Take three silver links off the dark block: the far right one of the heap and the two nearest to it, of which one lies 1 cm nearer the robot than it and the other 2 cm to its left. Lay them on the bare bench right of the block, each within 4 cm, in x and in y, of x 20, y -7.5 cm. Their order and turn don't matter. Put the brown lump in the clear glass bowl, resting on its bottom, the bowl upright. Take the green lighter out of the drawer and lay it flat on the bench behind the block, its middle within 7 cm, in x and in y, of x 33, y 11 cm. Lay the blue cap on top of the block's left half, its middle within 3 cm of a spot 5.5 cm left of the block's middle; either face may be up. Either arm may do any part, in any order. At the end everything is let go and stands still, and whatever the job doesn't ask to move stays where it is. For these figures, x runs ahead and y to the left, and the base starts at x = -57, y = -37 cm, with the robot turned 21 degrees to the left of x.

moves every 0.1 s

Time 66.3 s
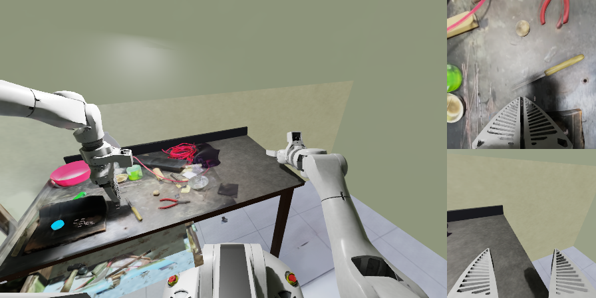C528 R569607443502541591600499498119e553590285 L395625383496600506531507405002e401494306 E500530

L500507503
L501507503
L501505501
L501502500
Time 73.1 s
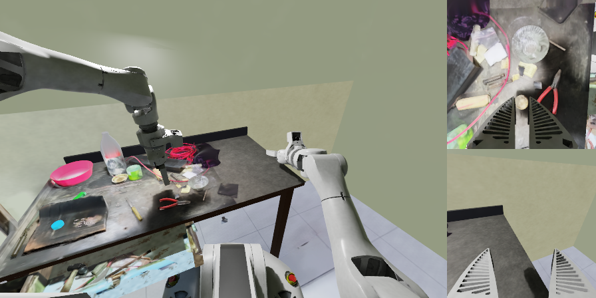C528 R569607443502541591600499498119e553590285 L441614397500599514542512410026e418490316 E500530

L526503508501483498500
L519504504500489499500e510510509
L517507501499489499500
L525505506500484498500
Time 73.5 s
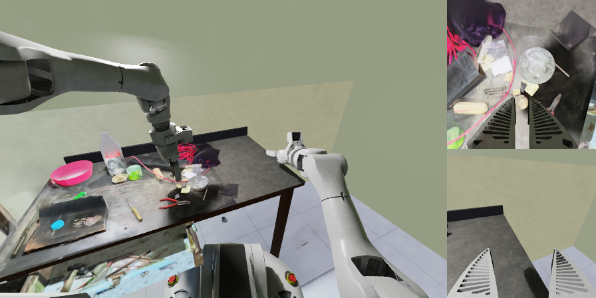C528 R569607443502541591600499498119e553590286 L453613402501599517561512422026e423494320 E500530

L519506501499489498500
L518508500499489499500
L527504506500485498500e525506509
L521506501499489499500e525500507
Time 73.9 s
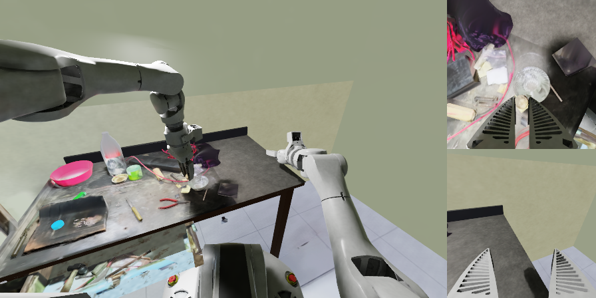C528 R569607443502541591600499498119e553590286 L463614403502599517575510434026e431498324 E500530

L518505505501491499500
L521503508501490498500
L518508503499491499500e522504505
L509513499499495500500e516502503
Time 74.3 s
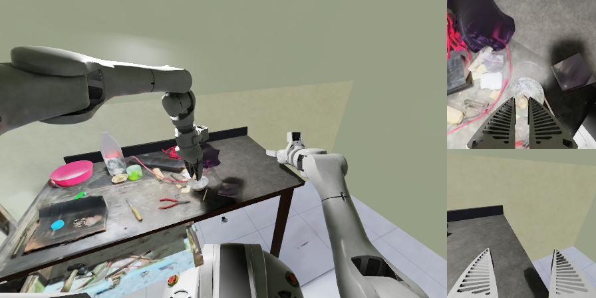C528 R569607443502541591600499498119e553590286 L470617405501599517583509444026e438500326 E500530

L505511502
L503509503
L502510500500499500500
L501511499
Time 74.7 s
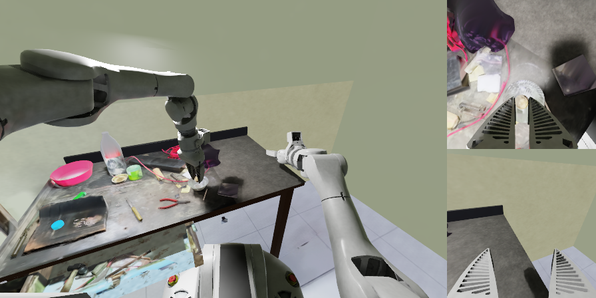C528 R569607443502541591600499498119e553590286 L470620406501598518583510445026e440501327 E500530

L502509499e508497500
L502509499500499499500e509495500
L504502504
L504501504
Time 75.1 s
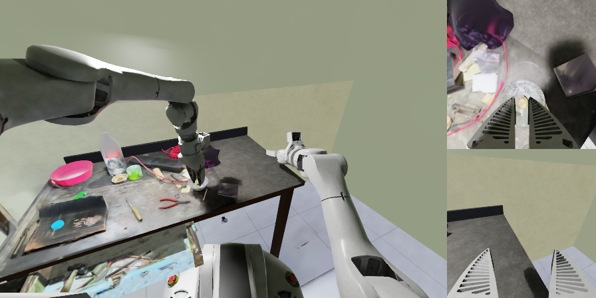C528 R569607443502541591600499498119e553590286 L471624406501598518584509446026e442501327 E500530

L501502500
hold
hold
hold
L500500499500499500514
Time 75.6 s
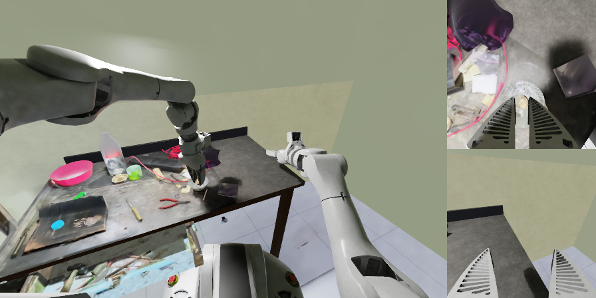C528 R569607443502541591600499498119e553590286 L471624406501598519584509446027e442501327 E500530

L500499499500499500512
L500491500500500500507
L501483500
L500473496e502480495
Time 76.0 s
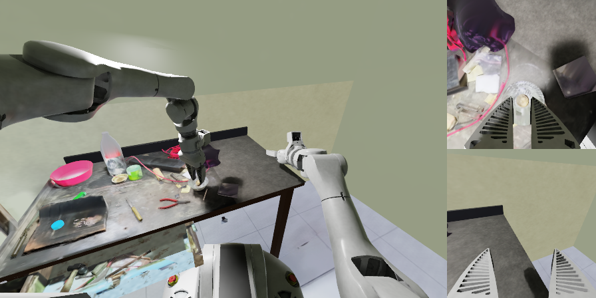C528 R569607443502541591600499498119e553590286 L471620405501598518584509447035e442498326 E500530

L500467493e500474493
L499458490
L497457481
L494457474
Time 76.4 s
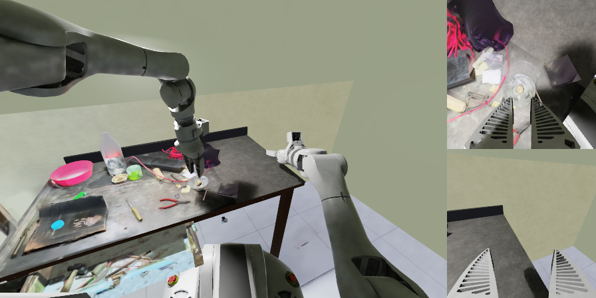C528 R569607443502541591600499498119e553590285 L471606399502598518584509446035e437488322 E500530

L494456473
L495472485
L496489496e501489494
L497498498e505494498
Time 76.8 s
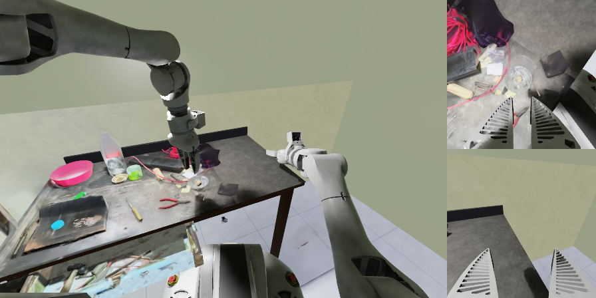C528 R569607443502541591600499498119e553590285 L468597393501598518584509447035e432480317 E500530

L503496501
L503497501
L502499500
hold
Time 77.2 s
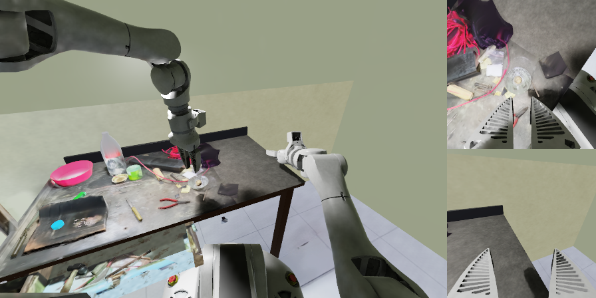C528 R569607443502541591600499498119e553590285 L469597394501598518584509446035e433480317 E500530

hold
hold
hold
hold
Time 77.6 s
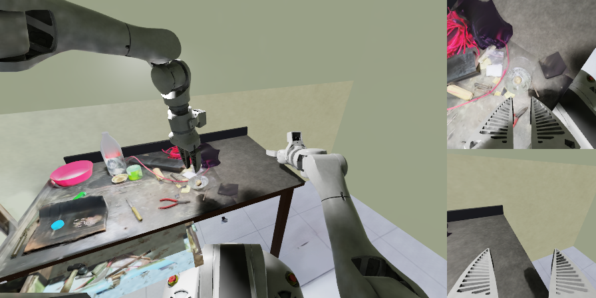C528 R569607443502541591600499498119e553590285 L469597394501598518584509446035e433480317 E500530

hold
hold
hold
hold
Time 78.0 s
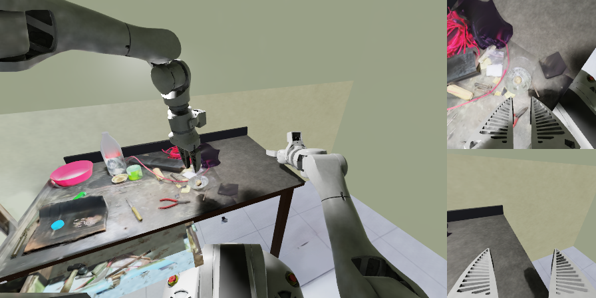C528 R569607443502541591600499498119e553590285 L469597394501598518584509446035e433480317 E500530

hold
hold
hold
hold
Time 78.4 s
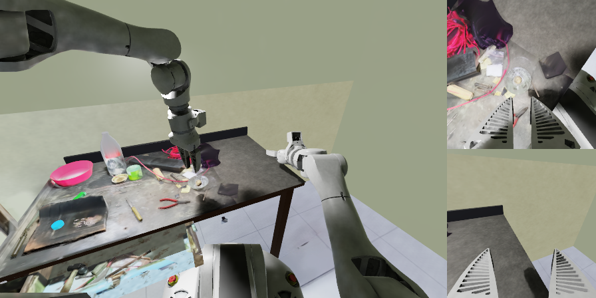C528 R569607443502541591600499498119e553590285 L469597394501598518584509446035e433480317 E500530

done
